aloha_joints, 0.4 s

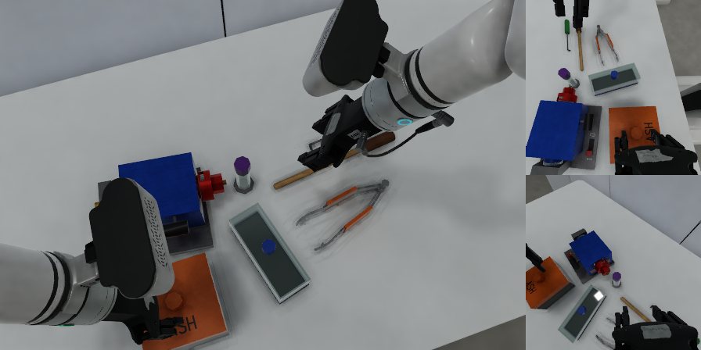R joints 52 81 -131 -85 -110 -58 182, 415 -97 146, 28 32 -91, 75 -66 0, 40. L joints -37 -82 126 93 -75 -71 45, 289 137 102, 0 -32 -95, -100 -1 1, 41. Camera 170 53 679, 38 -12 -92, -30 -95 0
[-0.651, -1.426, 2.206, 1.615, -1.314, -1.241, 0.778, 0.66, 0.914, 1.416, -2.290, -1.478, -1.914, -1.012, 3.173, 0.64]

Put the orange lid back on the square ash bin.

[-0.573, -1.196, 2.064, 1.673, -1.516, -1.329, 0.933, 0.67, 0.914, 1.416, -2.290, -1.478, -1.914, -1.012, 3.173, 0.65]
